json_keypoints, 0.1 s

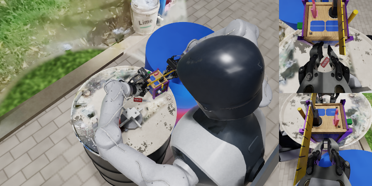R 418 -261 74, 19 85 -49, 98 -21 1, 12. L 445 -137 75, -16 -77 -61, -98 21 0, 11. Camera -13 398 1192, 36 -37 -86, -72 -70 0
{"right": {"points": [396.1, -362.4, 133.2, 403.0, -257.2, 73.7, 433.9, -263.9, 73.9]}, "left": {"points": [463.8, -43.8, 148.3, 429.1, -133.4, 74.8, 459.9, -139.9, 74.8]}}

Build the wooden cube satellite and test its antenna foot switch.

{"right": {"points": [394.6, -362.2, 129.2, 406.6, -258.2, 69.7, 426.1, -262.4, 69.7]}, "left": {"points": [463.0, -43.7, 144.5, 433.6, -134.4, 71.0, 453.2, -138.5, 71.0]}}
